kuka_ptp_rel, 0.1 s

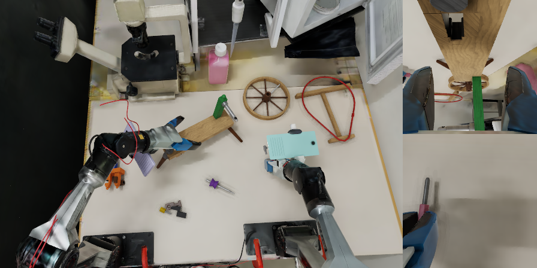R joints -1 64 -30 4 35 132, 252 -278 32, 46 2 -89, 2 -100 0, 12. L joints -22 86 -64 -23 46 8, 343 10 136, 31 -51 -80, 88 48 4, 89. Camera 46 -24 984, 32 -1 -95, -7 -100 -1

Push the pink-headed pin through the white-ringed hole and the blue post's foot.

R: PTP_REL {A1 6.03, A2 -4.47, A3 2.34, A4 -3.16, A5 -2.40, A6 3.03}
R: GRIP(0.0)
L: PTP_REL {A1 -0.07, A2 -0.42, A3 -1.23, A4 0.62, A5 1.38, A6 -1.17}
L: GRIP(89.7)
